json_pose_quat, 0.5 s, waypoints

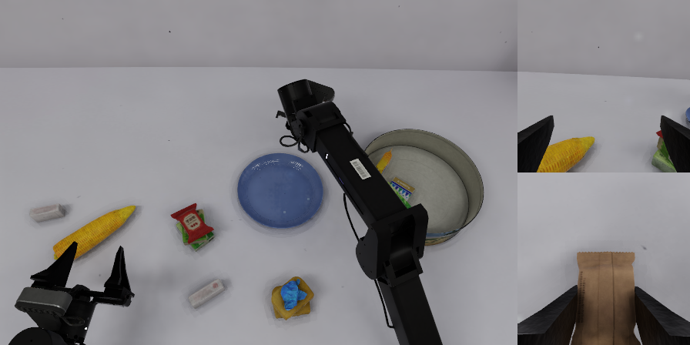R 594 -132 60, 63 -27 -73, -39 -92 1, 41. L 239 284 142, 99 -11 1, -11 -99 9, 88. Camera 16 -1 788, 52 1 -86, 2 -100 0
{"right": {"position": [0.594, -0.132, 0.060], "rotation": [0.077, 0.911, -0.182, 0.361], "gripper": 0.041}, "left": {"position": [0.239, 0.284, 0.142], "rotation": [0.071, 0.704, -0.007, 0.707], "gripper": 0.088}}

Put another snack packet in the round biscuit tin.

{"right": {"position": [0.590, -0.131, 0.082], "rotation": [0.077, 0.905, -0.189, 0.374], "gripper": 0.037}}
